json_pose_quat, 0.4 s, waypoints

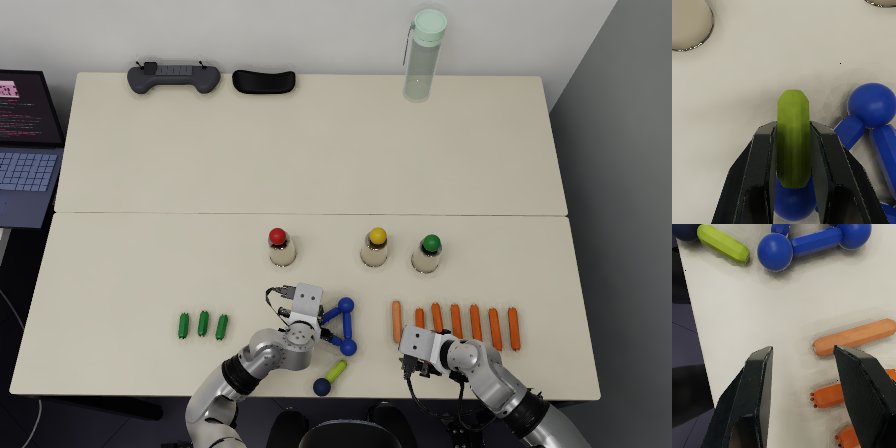R 215 -124 85, 26 58 -77, 95 -31 9, 34. L 310 44 54, 66 -18 -73, -27 -96 0, 17. Camera 39 2 1020, 42 -1 -91, -4 -100 -1
{"right": {"position": [0.215, -0.124, 0.085], "rotation": [0.161, -0.752, -0.567, -0.297], "gripper": 0.034}, "left": {"position": [0.310, 0.044, 0.054], "rotation": [0.049, 0.922, -0.125, 0.364], "gripper": 0.017}}

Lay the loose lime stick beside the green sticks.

{"right": {"position": [0.207, -0.056, 0.071], "rotation": [0.212, -0.587, -0.756, -0.196]}, "left": {"position": [0.288, 0.154, 0.041], "rotation": [0.042, 0.924, -0.089, 0.370], "gripper": 0.000}}
